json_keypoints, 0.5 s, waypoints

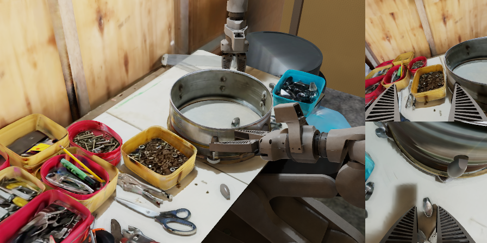R 571 -238 44, -9 15 -99, 85 53 0, 41. L 366 263 194, 93 1 -36, -11 -95 -30, 119. Camera 49 1015 881, 40 -68 -61, -86 -51 0
{"right": {"points": [581.9, -255.3, 161.8, 545.2, -254.1, 43.6, 596.6, -221.6, 43.6]}, "left": {"points": [253.4, 262.5, 236.9, 358.0, 197.6, 173.2, 373.1, 328.9, 215.2]}}

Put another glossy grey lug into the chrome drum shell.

{"right": {"points": [579.9, -250.4, 137.4, 542.8, -249.3, 19.1, 595.0, -216.1, 19.3]}}
